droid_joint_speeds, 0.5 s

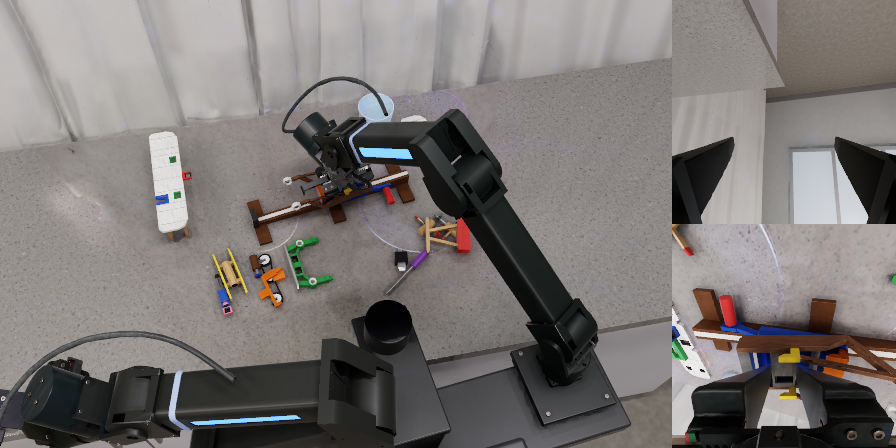R joints 29 145 105 -35 21 21, 485 -57 74, 37 -20 -91, -4 97 -23, 25. L joints 72 42 24 -21 0 -1, 83 499 262, 23 72 -65, -95 31 1, 85. Camera -237 174 1146, 50 -14 -85, -28 -96 0

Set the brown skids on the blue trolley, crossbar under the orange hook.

[0.05, 0.05, 0.10, -0.06, 0.00, 0.03, 1.00, 0.00, 0.00, 0.00, 0.00, 0.00, 0.00, 0.00]
